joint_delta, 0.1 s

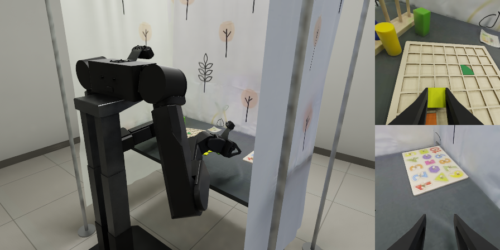R joints 13 25 21 -125 -1 -53 48, 332 -300 114, 82 -34 -45, -39 -92 0, 37. L joints 5 -5 -15 96 10 30 -36, 478 201 39, 86 14 -49, 24 -96 15, 23. Camera -559 -776 589, 72 60 -34, 64 -77 0

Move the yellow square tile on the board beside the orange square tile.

R500500500500500500500501 L511495510487506500497494
